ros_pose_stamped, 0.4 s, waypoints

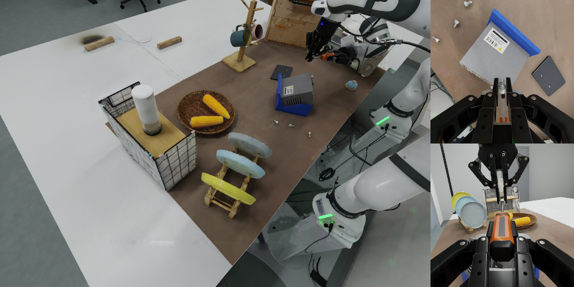R 435 -55 237, 32 94 13, 95 -31 -8, 25. L 477 70 263, 3 3 -100, 94 -35 1, 14. Camera 254 958 743, 34 -44 -83, -72 -69 8
right_pose: {position: {x: 0.4350, y: -0.0554, z: 0.2372}, orientation: {x: -0.549, y: -0.363, z: -0.593, w: 0.463}}
right_gripper: {position: 0.0249}
left_pose: {position: {x: 0.4770, y: 0.0696, z: 0.2628}, orientation: {x: -0.820, y: -0.572, z: -0.018, w: 0.004}}
left_gripper: {position: 0.0137}

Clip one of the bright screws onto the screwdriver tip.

right_pose: {position: {x: 0.4339, y: -0.0556, z: 0.2381}, orientation: {x: -0.549, y: -0.363, z: -0.594, w: 0.463}}
right_gripper: {position: 0.0003}
left_pose: {position: {x: 0.4743, y: 0.0576, z: 0.2609}, orientation: {x: -0.818, y: -0.575, z: -0.017, w: 0.006}}
left_gripper: {position: 0.0001}
